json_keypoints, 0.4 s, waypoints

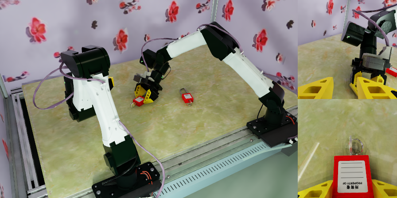R 370 71 13, -28 73 -62, 94 35 -1, 38. L 398 203 136, 41 -91 3, -90 -40 19, 26. Camera -492 481 693, 72 -37 -58, -46 -89 0
{"right": {"points": [403.7, -16.5, 87.0, 342.4, 61.2, 13.2, 396.9, 81.6, 12.4]}, "left": {"points": [348.3, 312.4, 132.4, 377.2, 193.9, 140.3, 418.2, 212.2, 131.4]}}

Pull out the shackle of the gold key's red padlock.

{"right": {"points": [402.8, -17.4, 86.4, 332.3, 56.6, 12.4, 405.7, 83.4, 10.5]}, "left": {"points": [347.3, 311.9, 131.8, 376.3, 193.4, 139.7, 417.8, 212.0, 130.5]}}
